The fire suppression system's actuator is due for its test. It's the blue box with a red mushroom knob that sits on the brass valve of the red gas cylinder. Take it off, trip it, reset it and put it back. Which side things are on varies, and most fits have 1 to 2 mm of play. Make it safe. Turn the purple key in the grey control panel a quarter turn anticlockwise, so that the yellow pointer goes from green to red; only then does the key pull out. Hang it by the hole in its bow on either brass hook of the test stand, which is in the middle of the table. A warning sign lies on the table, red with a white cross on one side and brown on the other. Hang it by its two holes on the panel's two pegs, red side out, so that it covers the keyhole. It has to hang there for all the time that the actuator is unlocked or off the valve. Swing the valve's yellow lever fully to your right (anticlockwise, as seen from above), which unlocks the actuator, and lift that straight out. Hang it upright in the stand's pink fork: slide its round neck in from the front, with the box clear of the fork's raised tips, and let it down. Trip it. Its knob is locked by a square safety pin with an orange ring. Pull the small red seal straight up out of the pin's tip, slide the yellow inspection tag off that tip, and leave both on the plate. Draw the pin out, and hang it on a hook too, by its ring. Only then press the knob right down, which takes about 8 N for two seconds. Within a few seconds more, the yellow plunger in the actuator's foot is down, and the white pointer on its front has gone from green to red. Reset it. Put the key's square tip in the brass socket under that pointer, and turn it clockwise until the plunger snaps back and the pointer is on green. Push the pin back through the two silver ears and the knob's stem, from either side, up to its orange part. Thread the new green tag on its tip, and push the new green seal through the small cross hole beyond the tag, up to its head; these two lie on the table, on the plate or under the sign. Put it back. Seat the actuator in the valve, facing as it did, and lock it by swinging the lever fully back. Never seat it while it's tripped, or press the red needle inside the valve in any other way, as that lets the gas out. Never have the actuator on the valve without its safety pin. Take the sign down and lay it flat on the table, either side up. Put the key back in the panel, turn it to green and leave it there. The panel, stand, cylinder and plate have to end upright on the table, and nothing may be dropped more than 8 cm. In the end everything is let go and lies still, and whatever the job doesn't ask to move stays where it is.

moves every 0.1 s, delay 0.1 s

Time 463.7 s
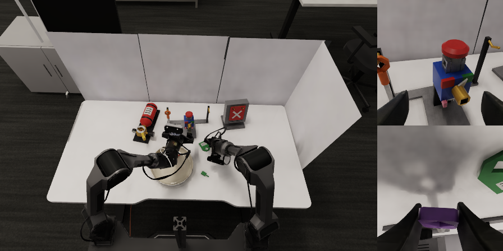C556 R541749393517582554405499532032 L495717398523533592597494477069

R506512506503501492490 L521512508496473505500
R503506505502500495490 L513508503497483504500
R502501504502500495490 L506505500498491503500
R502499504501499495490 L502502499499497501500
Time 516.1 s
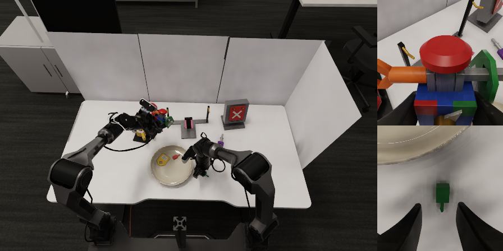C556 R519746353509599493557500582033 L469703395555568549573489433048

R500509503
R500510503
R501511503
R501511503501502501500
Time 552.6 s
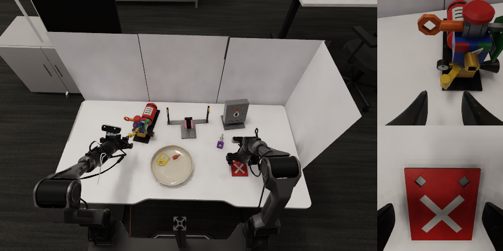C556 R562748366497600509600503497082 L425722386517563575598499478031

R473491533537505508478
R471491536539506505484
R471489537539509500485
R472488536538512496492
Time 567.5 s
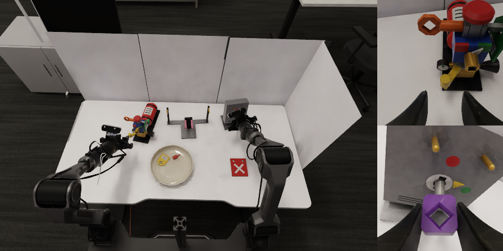C556 R565731420501562578593470523032 L425722386517563576598499478031

R495501497496506516490
R495501497497506516490
R495501497498506516490
R496501498498505518490
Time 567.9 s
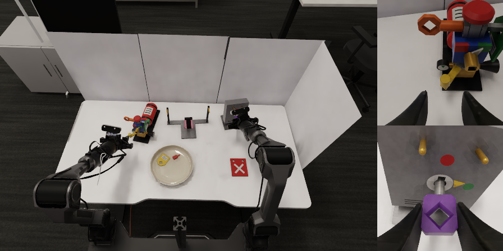C556 R565731420496564577598486517032 L425722386517563576598499478031

R496501498499504519490
R496502497498502520490
R496503496496501520490
R496502496497501516490
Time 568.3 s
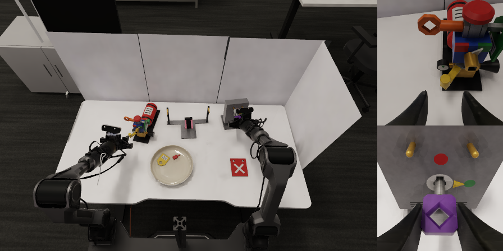C556 R565731420489564576599503512032 L425722386517563576598499478031

R495502497498500510490
R495502497499499505490
R495502497499500504490
R496502497499500504490
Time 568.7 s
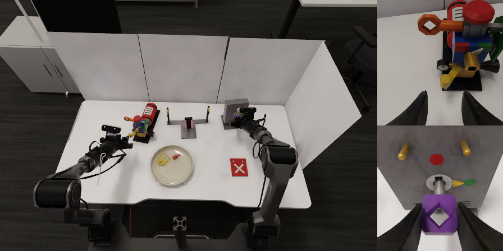C556 R565731420484563576599511511032 L425722386517563576598499478031

R496502497499500503490
R496502497
R496502497
R496502497
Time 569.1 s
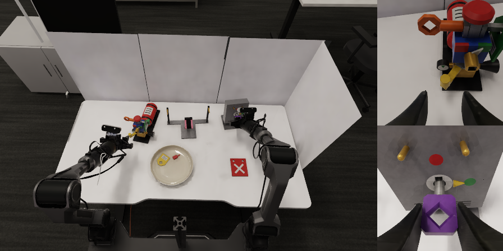C556 R565731420484563576599513511032 L425722386517563576598499478031

R496502497
R497502498
R498502498
R498502498
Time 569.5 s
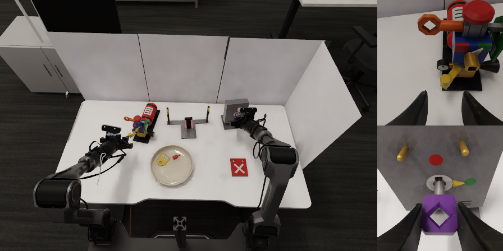C556 R565731420483563576599514511032 L425722386517563576598499478031

R498502498
R499502498
R499502498
R499501498500499500517
R499501499500499500517
R499501499500499499512
R503495505
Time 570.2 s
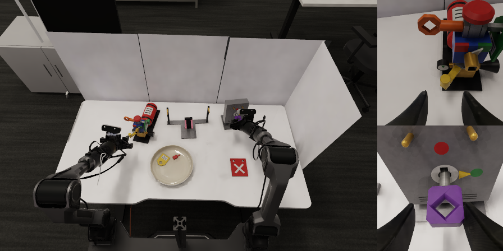C556 R563733418481564574598515511047 L425722386517563576598499478031

R506490499
R508485492
R508481485
R509478481
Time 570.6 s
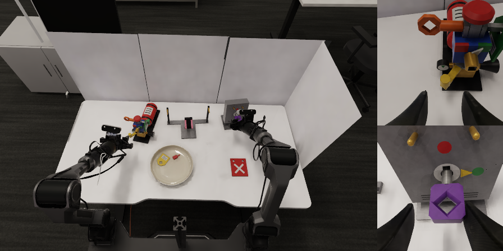C556 R563731416481564575598515512048 L425722386517563576598499478031

R510479482
R509481483
R507487489
R506491495
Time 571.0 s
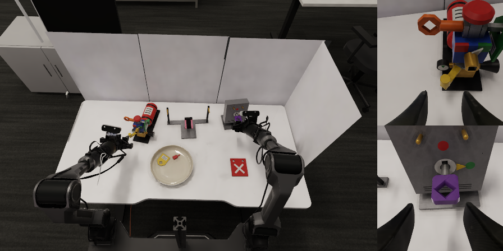C556 R565726410481564575598515512048 L425722386517563576598499478031

R505494499
R505495500
R504495500
R504495501
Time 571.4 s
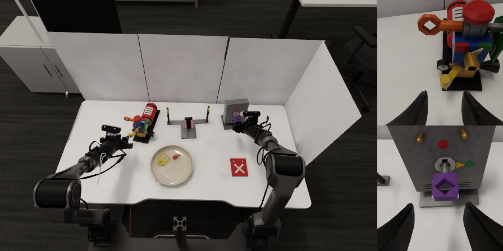C556 R565725409481564575598515512048 L426722386517563576598499478031

R504496501
R503497501
R501498501
hold
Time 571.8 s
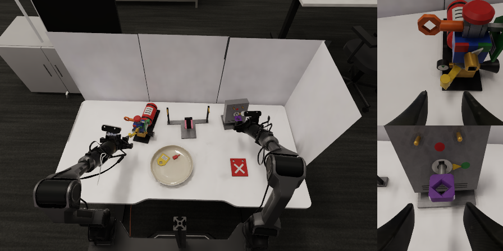C556 R566724409482563575598514512048 L426722386517563576598499478031

hold
hold
hold
hold
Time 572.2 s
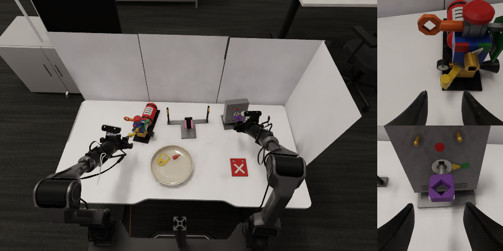C556 R566724409482563575598514512048 L426722386517563576598499478031

hold
hold
hold
hold
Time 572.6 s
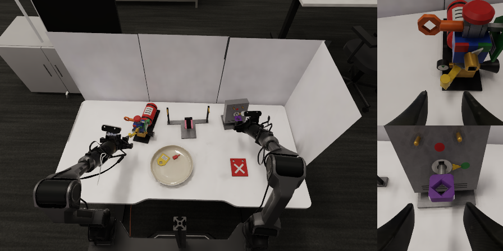C556 R566724409482563575598514512048 L426722386517563576598499478031

hold
hold
hold
hold
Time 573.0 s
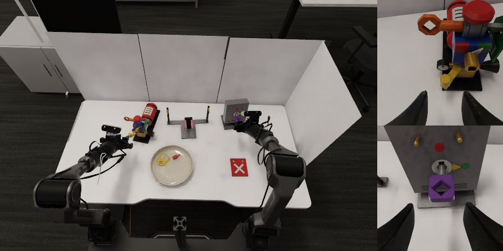C556 R566724409482563575598514512048 L426722386517563576598499478031

done
